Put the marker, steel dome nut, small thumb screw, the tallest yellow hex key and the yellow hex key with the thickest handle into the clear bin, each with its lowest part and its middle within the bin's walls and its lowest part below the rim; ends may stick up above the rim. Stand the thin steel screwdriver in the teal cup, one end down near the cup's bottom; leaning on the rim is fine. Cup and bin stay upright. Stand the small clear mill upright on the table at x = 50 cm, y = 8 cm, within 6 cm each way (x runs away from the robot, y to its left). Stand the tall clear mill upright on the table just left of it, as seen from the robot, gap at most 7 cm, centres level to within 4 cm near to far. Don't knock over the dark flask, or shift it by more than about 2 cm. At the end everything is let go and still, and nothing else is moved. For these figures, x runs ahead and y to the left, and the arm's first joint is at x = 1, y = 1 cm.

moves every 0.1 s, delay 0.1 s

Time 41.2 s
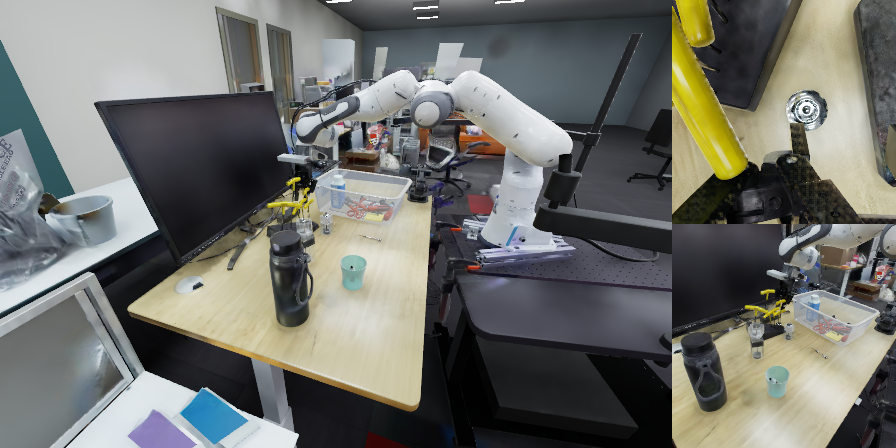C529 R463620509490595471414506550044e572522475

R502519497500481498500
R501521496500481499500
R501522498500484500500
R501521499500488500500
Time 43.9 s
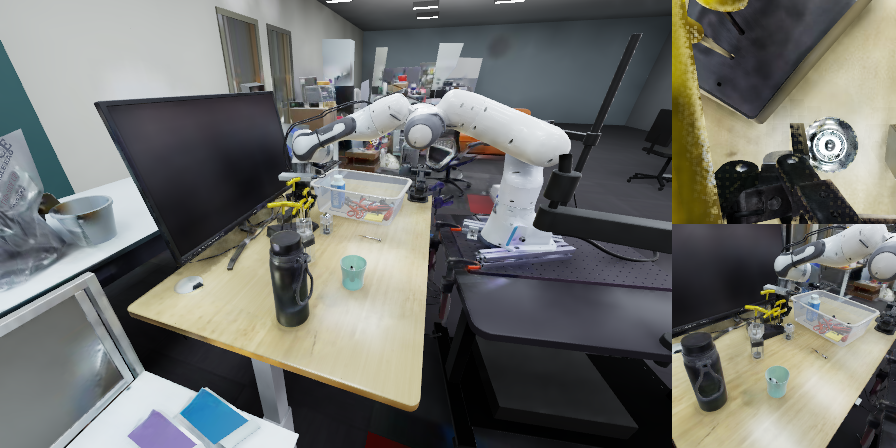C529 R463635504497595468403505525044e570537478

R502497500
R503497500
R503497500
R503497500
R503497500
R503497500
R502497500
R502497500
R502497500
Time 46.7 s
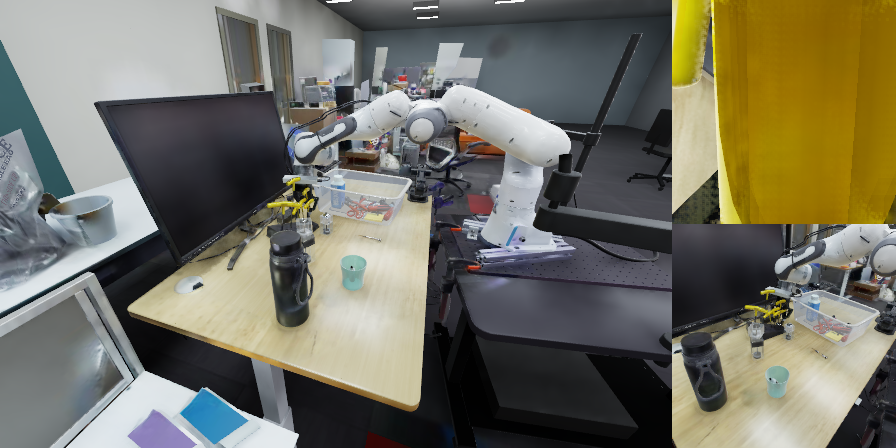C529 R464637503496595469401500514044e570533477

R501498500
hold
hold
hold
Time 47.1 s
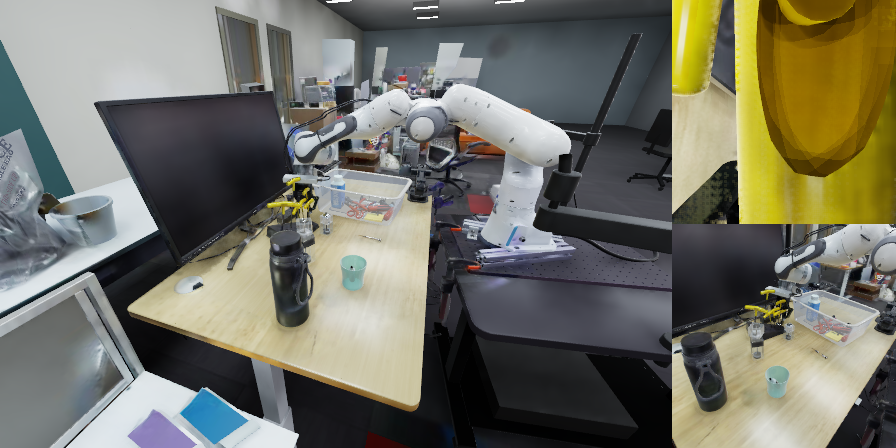C529 R464637503496595469401501514044e570532477

hold
R501503501
R502505501
R502506501
R501507501
R500506501
R500506501
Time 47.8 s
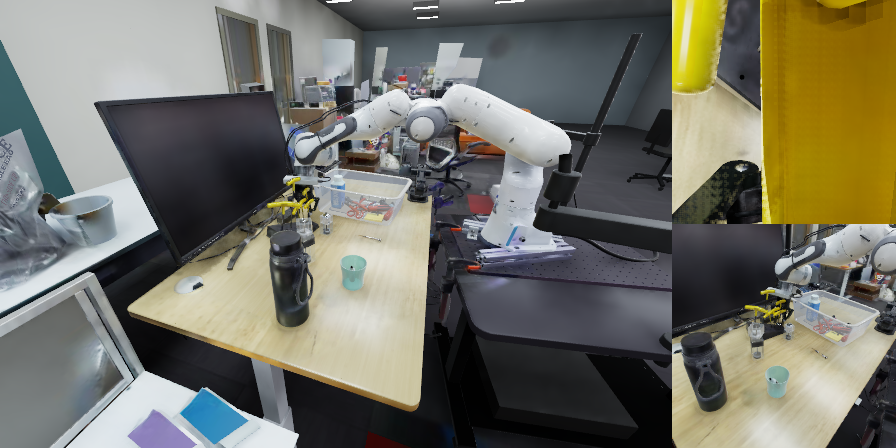C529 R465638503496595469401501514044e570532477

R500506501
R500506501
R500506501500500500486
R500506501500500500486
R500506501500500500486
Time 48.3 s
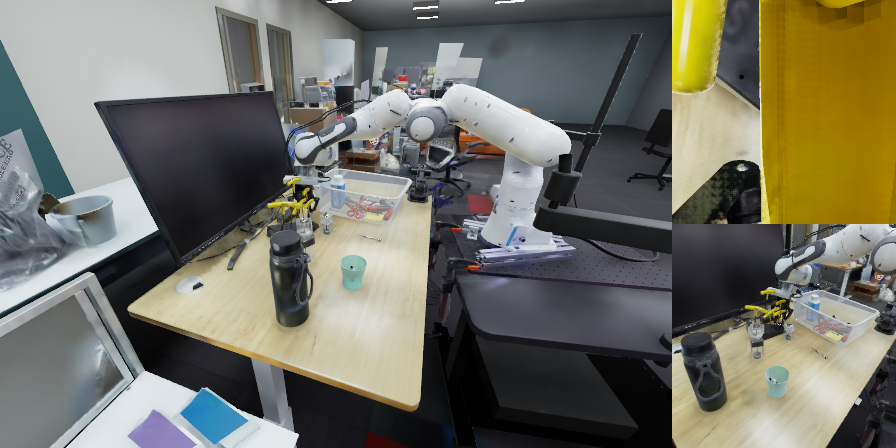C529 R464637503496595469401500514031e570532477

R502507500
R502507500
R502507500
R502507500
R502507500
R502507500
R502507500
R501502500500500498500
R500497501
R497492503500502497500
R494486506501504496500
R491481508501505496500
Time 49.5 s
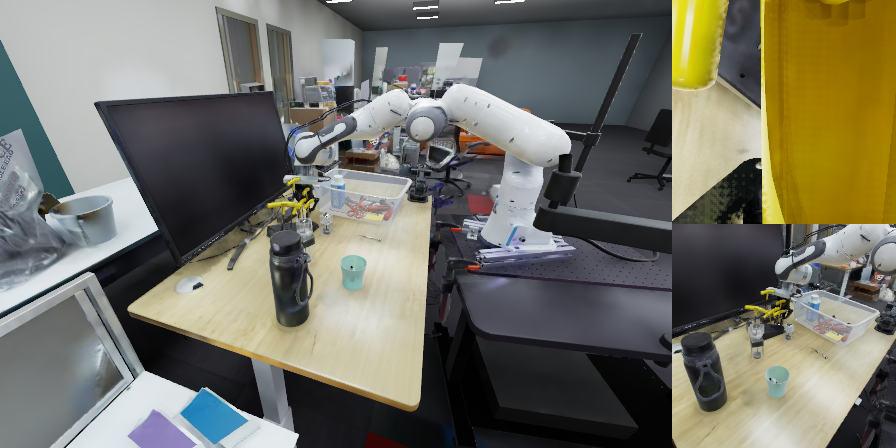C529 R465637503497595469401502514030e570532477

R487477509502505497500
R487482506502504498500
R489488505501503499500
R491494503501503500500
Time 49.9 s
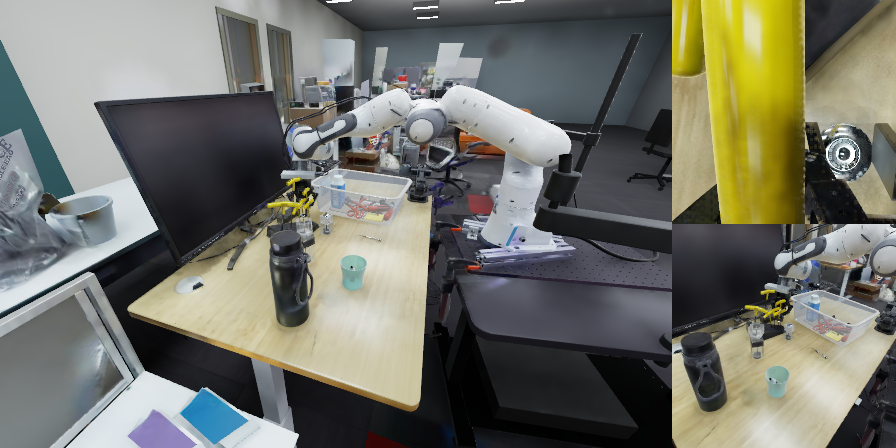C529 R464632505499595470402504517030e570533477

R493496503
R493496503
R493495503
R493494503
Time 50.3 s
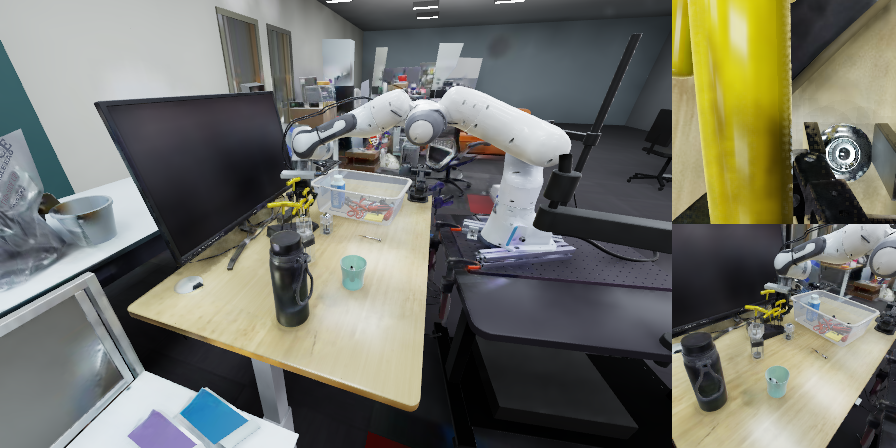C529 R464632505499595470402504517030e570534477

R493494503
R493494503
R492494502
R492494502
R493495502
R494496502
R494496502
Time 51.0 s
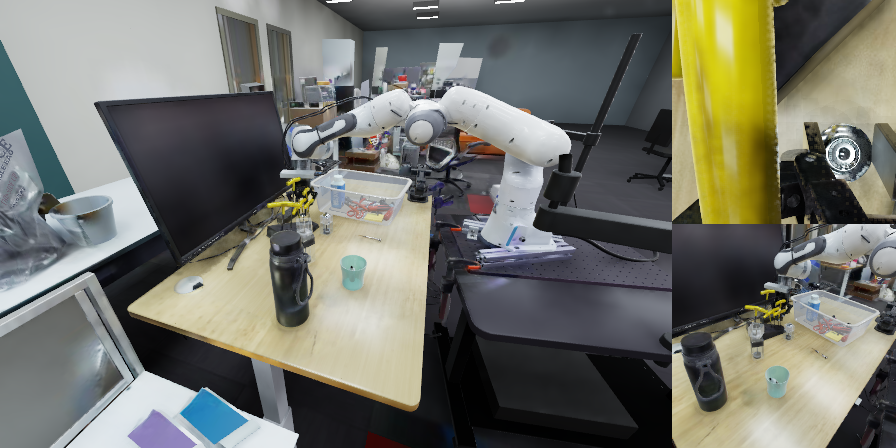C529 R464632505499596470402504518030e570534477

R494497502
R494490504501502500500
R493483507502503500500
R493475509503504500500
R494469510503504500500
R496462510503504501500
R499456510504504501500
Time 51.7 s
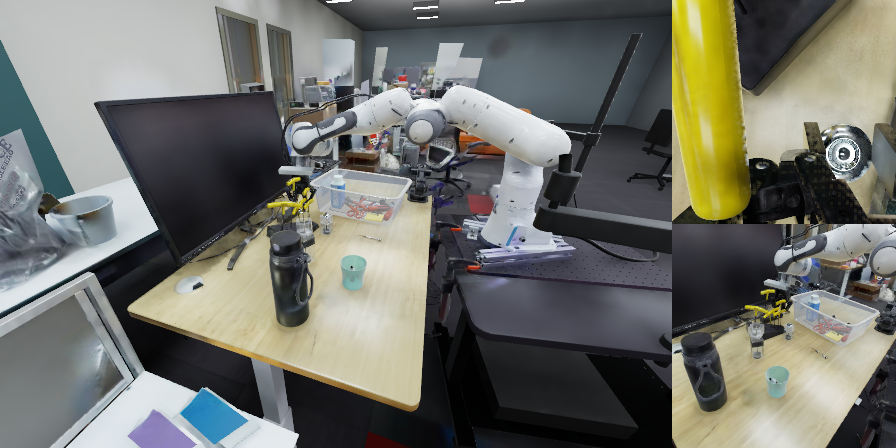C529 R462627508496596473402502521030e571532477

R502451510504504502500
R506448510505504502500
R509448509505504503500
R512449509505504504500
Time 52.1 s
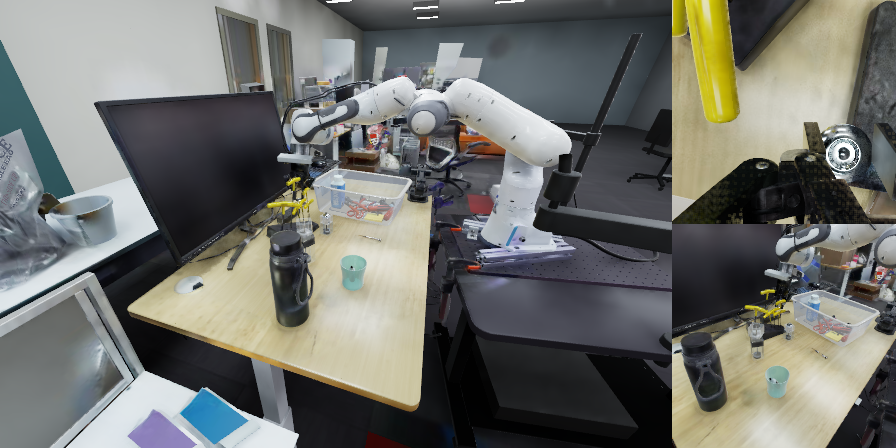C529 R460614513492597478403497523030e573523476

R522447505505500504500
R532445502504497504500
R550446498503490503500
R564449496502485503500
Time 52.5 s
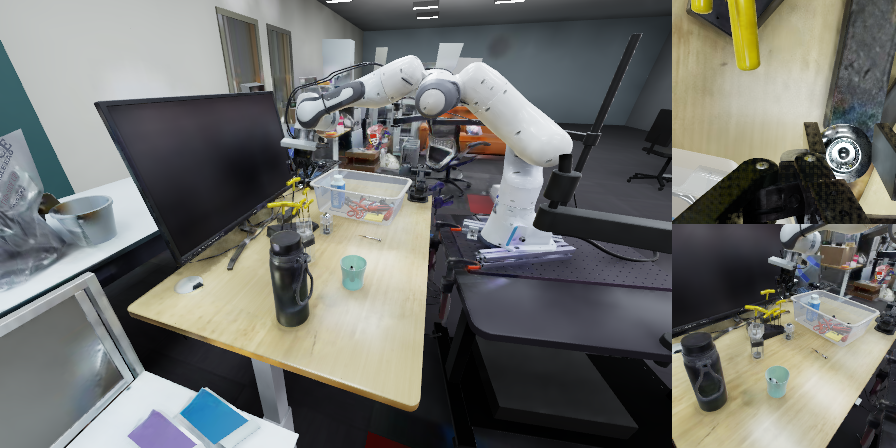C529 R465600517488598484403492521030e578508473

R569463496501484502500
R569477496500484502500
R565488496500485501500
R548494496500489501500
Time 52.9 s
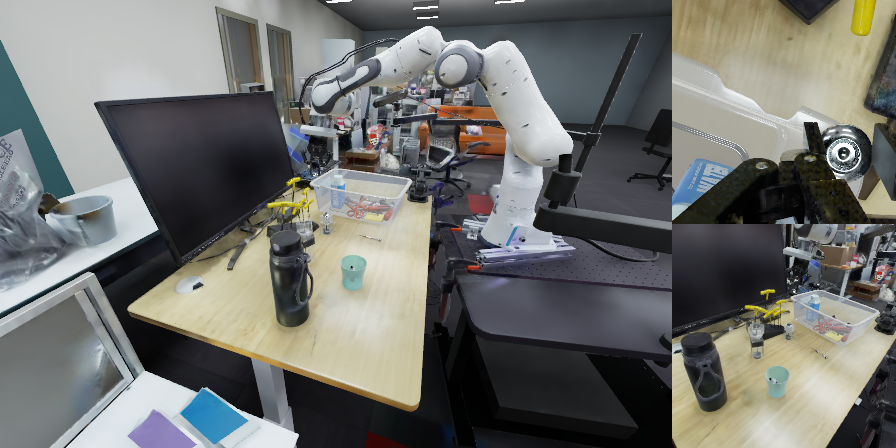C529 R483592518489598483401490506030e588492471

R544498497500489501500
R543500499501487502500
R547501501501486502500
R538499500500489502500
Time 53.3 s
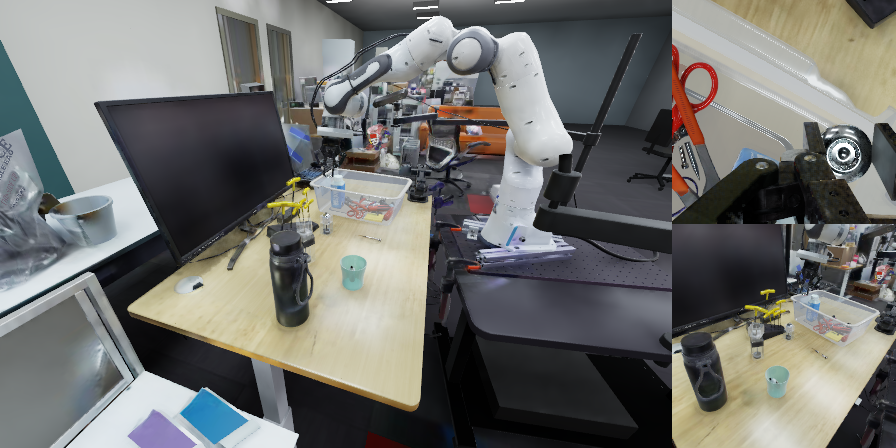C529 R495594519492598482401491494030e594485470

R540500497499488503500
R540502496499486503500
R544506494499485504500
R535503494499488503500
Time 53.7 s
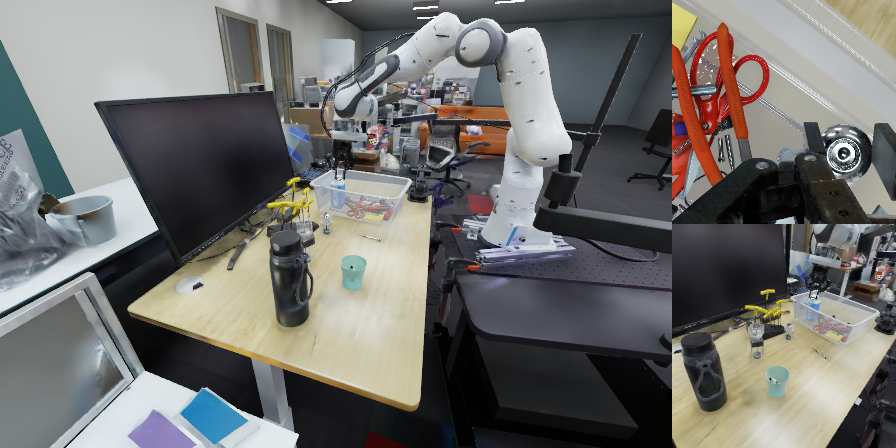C529 R507598519494598480402490481030e599481470

R534505491499488504500
R533508488498487504500
R536512487498485505500
R528508488498488505500
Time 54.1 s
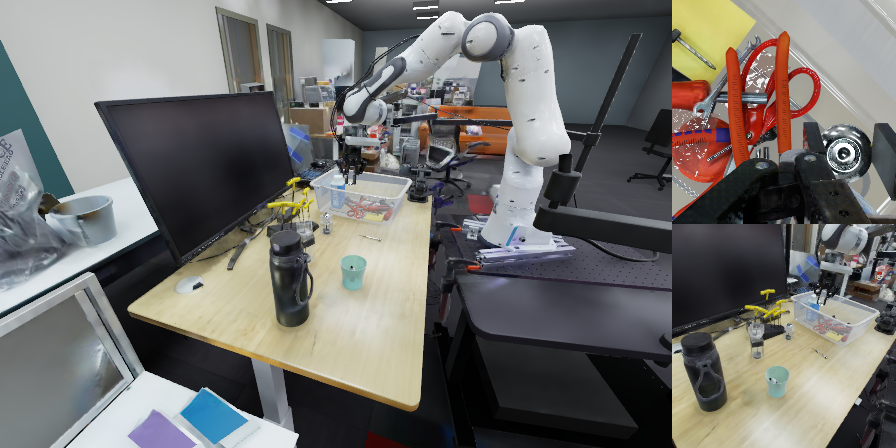C529 R518604518496598478406489468030e603479470

R527510487497488505500
R527511485496487506500
R529515483495486507500
R522510485496490506500
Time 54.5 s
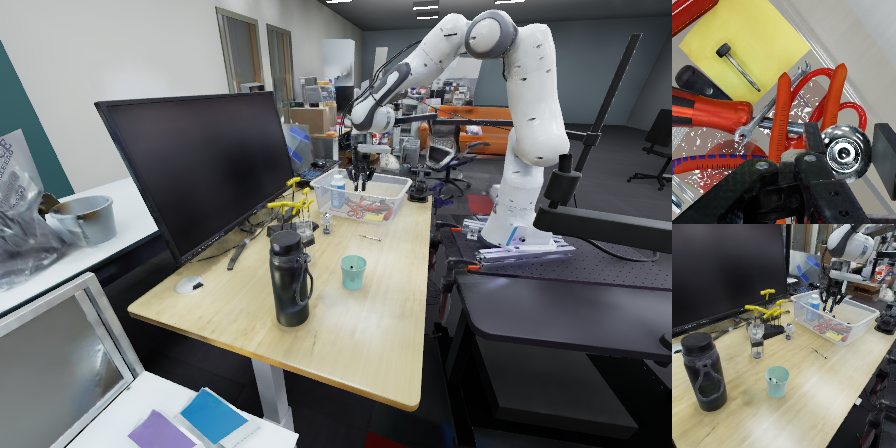C529 R528611515499597475412487455030e605478470

R522512485496490506500
R521513484496489507500
R522516483496488507500
R517511487497491507500
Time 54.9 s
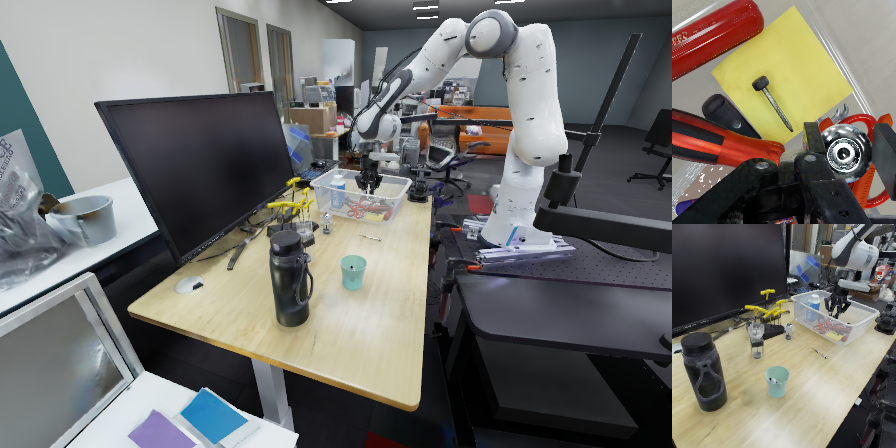C529 R536618511500596472418484445030e605477471

R513511489497493506500
R507510492497495506500
R504511493498496505500
R502511495498497505500
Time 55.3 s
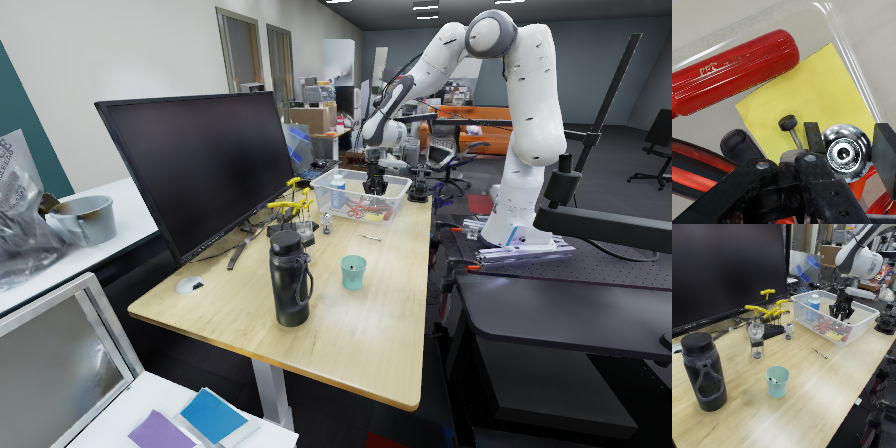C529 R542623509500595470423480439030e606478472

R498508497499498504500
R495509498499499504500
R492508500499500504500
R492509500499501504500
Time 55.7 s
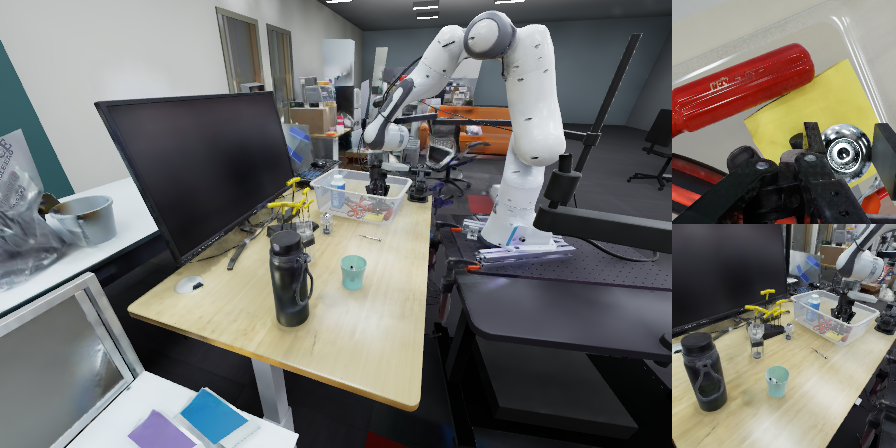C529 R544626508500595469425480437030e605478473

R492509501499501503500
R492510501499501503500
R491509501499501503500
R490507501499501503500
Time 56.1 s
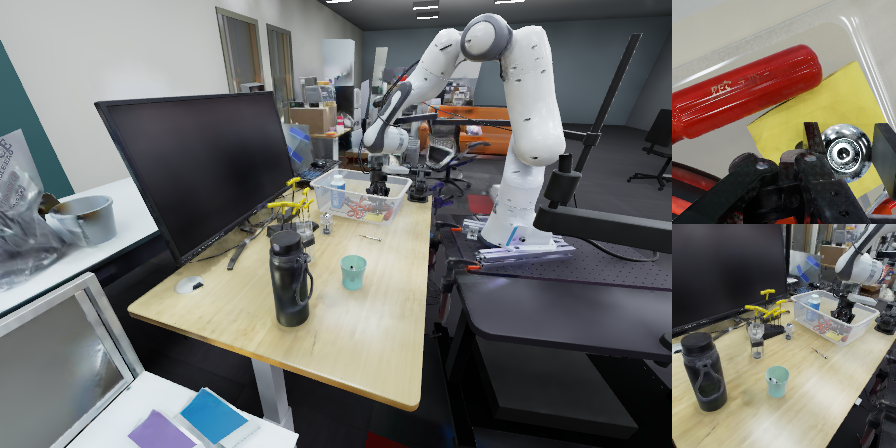C529 R544629507500595469425480438030e603479474

R489504501499501503500
R489501502499501504500
R488499502499501504512
R488498502499501504512
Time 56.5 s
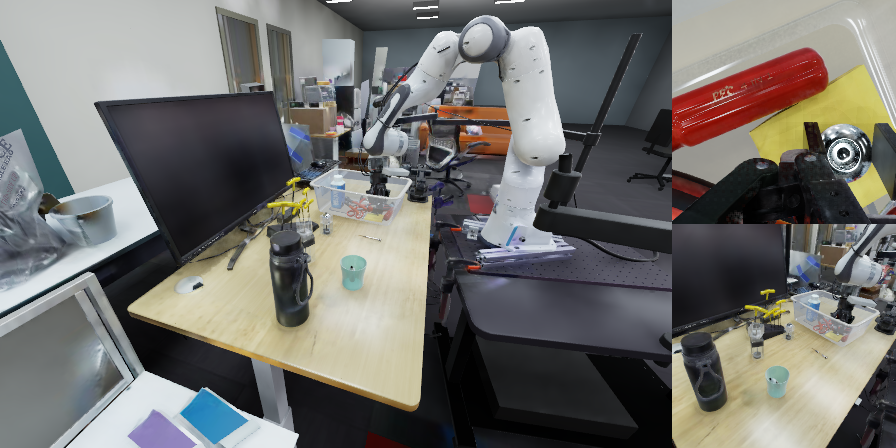C529 R545630507500595469425480437030e603480474

R488498502499501504511
R488498502499501504500
R488498502499501503500
R489498502499501503500
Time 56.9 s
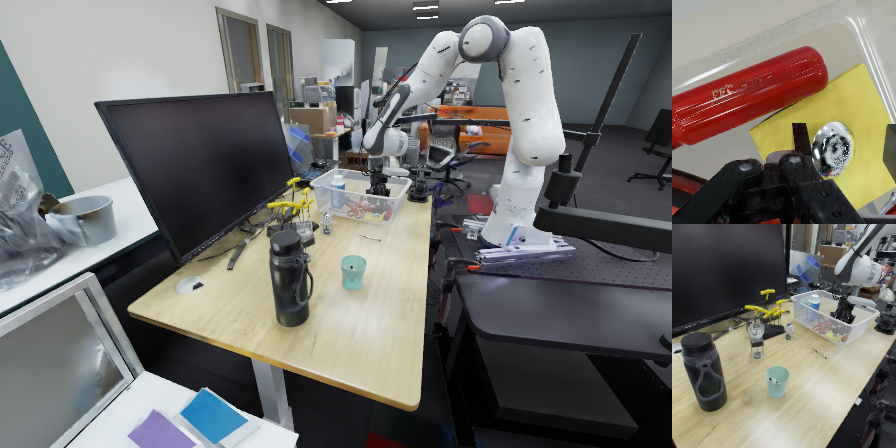C529 R544630507500595469425479438042e603480474

R489498502499501503500
R489498502499501503500
R489498502499501503500
R489498502499501503500
R489499502499501503500
R492499502
R495501502
R497502501
